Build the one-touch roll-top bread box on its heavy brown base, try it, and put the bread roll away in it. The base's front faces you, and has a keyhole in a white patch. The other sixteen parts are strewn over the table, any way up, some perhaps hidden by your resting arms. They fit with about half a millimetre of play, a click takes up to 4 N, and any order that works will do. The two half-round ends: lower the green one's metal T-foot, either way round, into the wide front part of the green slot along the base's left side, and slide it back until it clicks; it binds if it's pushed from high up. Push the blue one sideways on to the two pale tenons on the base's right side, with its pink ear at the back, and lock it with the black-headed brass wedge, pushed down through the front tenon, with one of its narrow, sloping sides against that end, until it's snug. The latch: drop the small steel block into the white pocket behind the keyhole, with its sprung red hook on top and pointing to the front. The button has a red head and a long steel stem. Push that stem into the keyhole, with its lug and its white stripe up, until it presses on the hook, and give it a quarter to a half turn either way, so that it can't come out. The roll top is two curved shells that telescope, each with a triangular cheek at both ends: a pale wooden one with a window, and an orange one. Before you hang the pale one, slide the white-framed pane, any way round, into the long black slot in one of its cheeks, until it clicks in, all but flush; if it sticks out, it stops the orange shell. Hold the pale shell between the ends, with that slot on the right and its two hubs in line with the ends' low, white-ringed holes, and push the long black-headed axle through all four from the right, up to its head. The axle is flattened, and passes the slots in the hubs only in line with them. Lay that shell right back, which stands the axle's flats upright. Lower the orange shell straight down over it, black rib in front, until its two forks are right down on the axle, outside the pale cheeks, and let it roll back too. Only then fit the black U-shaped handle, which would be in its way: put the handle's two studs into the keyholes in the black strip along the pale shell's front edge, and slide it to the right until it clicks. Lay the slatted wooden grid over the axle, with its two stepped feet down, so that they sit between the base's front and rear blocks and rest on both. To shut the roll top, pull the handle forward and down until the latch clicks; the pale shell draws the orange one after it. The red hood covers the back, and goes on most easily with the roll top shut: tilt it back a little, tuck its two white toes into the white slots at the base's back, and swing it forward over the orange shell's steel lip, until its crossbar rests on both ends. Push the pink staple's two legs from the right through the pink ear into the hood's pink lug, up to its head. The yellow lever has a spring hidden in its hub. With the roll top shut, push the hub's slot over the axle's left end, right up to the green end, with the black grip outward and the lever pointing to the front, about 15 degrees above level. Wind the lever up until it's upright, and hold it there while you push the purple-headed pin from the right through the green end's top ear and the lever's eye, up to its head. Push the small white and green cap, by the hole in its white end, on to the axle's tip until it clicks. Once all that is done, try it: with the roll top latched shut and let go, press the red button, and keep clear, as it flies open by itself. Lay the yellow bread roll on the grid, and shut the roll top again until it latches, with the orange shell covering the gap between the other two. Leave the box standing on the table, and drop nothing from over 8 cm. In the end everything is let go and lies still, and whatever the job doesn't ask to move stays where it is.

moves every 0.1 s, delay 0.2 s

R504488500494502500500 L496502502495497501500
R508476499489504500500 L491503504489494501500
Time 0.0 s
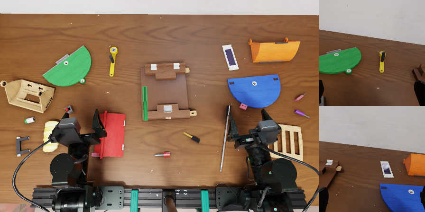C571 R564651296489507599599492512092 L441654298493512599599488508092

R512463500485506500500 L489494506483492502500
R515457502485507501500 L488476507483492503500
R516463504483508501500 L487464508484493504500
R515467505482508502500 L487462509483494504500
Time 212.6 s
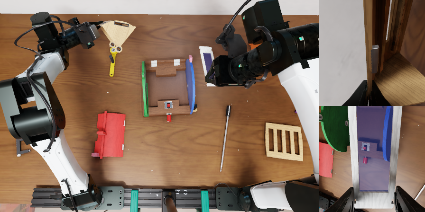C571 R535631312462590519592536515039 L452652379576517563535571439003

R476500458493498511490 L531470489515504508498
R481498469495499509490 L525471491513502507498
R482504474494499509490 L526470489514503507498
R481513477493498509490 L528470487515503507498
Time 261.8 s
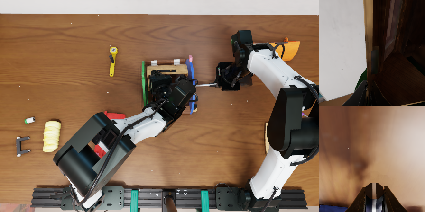C571 R555688335477597508506510401016 L494668339469533589502594466003

R493501499499500503490
R494501499499499503490
R495500500
R495500500
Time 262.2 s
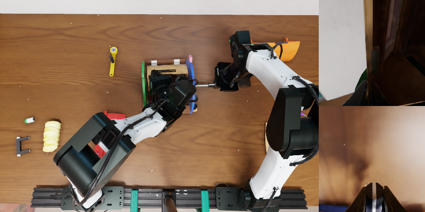C571 R554689334477597508504509400016 L494668339469532589502594467003

R496500500
R496500501
R496500501
R497499501
R499498502
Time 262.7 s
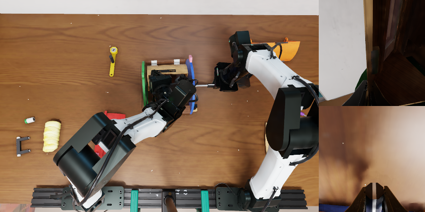C571 R553689334475597507504508400016 L494668339469532589502594467003

R499498502
R499498502
R500498502
R500498502
R500498502
R500498501
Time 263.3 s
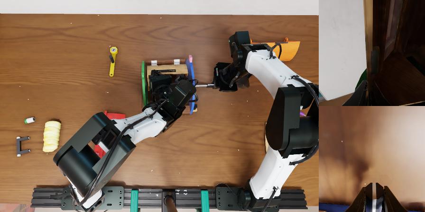C571 R552689334474596507504508400016 L494668339469532589502594467003

hold
hold
R498499500 L501500498
R495499500501501499490 L503500497
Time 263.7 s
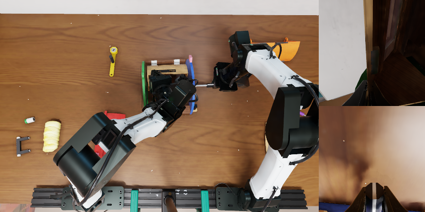C571 R552689334474596507505509400016 L494668339469532589502594467003

R493499499 L503500498
R491500498501501498490 L503500498
R494500498 L505500499
R497500497 L506501499
R504500498500502497490 L506501499
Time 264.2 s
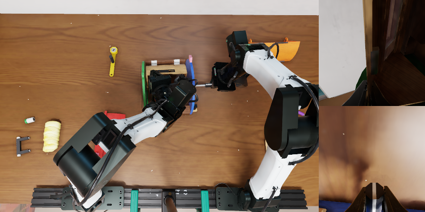C571 R550689334474596507506509401016 L493668339467532589501594467003

R505500498500502497490 L506501499
R506500498500502497490 L505501499
R506500498500502497490 L505501499
R506500498500502497490 L504501499
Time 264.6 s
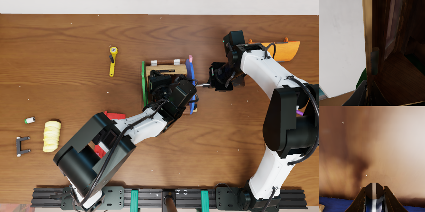C571 R548689334473596508507510401016 L494668339467531589501594467003

R506500498500502497490 L504501500
R506500498500502497490 L504501500
R506500498500502497490 L504501500
R505500498500502498490 L503500500
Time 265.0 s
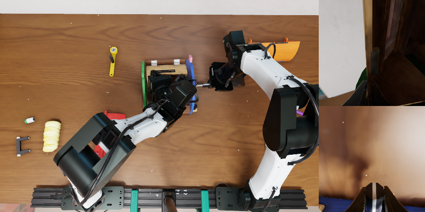C571 R548689334473596508507510401016 L494668339467532589502594467003

R505500499 L503500500
R505501500 L503500500
R505501500 L502500500
R504501500 L502500500
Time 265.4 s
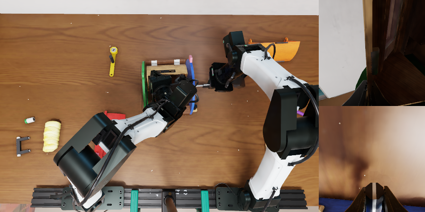C571 R548689334474596508505509401016 L494668338467532589502594467003

R504501500
R504501501
R503501501
R502501501
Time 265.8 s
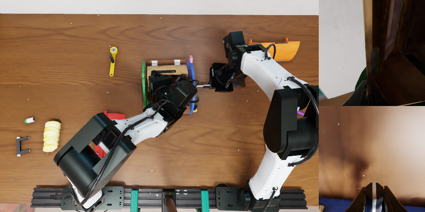C571 R549689334475596508505509401016 L494668338468532589502594467003

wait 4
R499501500
R497501500
R495501499500501500490
R494501499
R494501498
R495501498
R495502498
R495502498
R494502498
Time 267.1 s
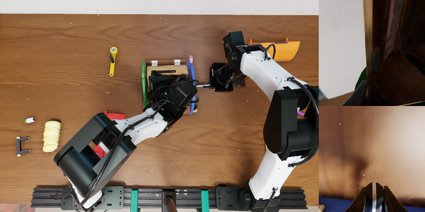C571 R549688334476597508505510401016 L494668338468532589502594467003

R495502498
R495502498
R495502499
R495502499
R495502499
R495502499
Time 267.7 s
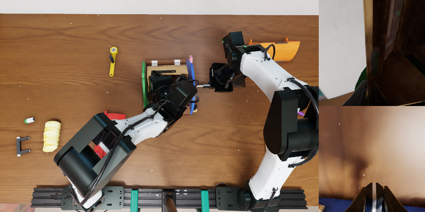C571 R549688334476597509504510401016 L494668338468532589502594467003

R496502499
R498502499
hold
hold
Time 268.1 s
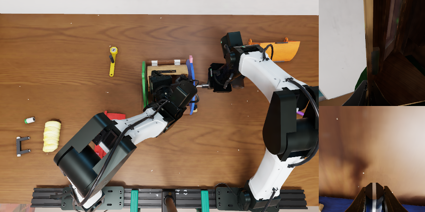C571 R547688333476597508504510401016 L495668338468532589502594467003

R497501500
R494501500
R491501500
R489501500500500501490
R487501500
R488501499
R493501500
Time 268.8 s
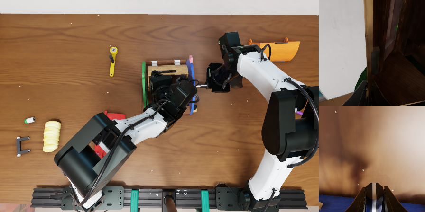C571 R545689333476597509504510401016 L495668338468532589502594467003

R496501500
R497501500
R498501500
R498501500
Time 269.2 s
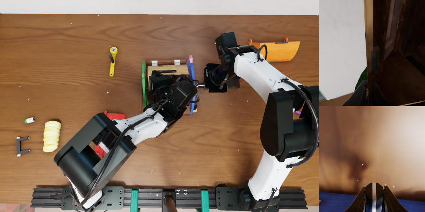C571 R544689333475597509504510401016 L495668338469532589502594467003

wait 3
R494501500
R489501500
R486501499
R486501499
R490501500
R489501500
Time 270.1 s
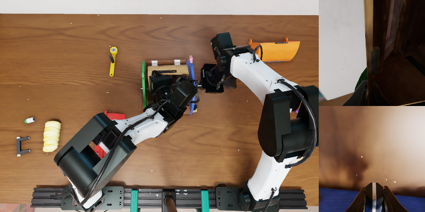C571 R540689333475596509504510401016 L495668338469532589502594467003

R487501500
R484501500
R484501500
R487501500
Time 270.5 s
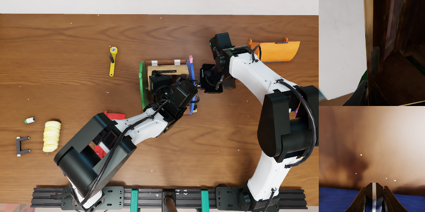C571 R539689333475597509503510401016 L495668338468532589502594467003

R496501501
R497501501
R497501501
R497501501
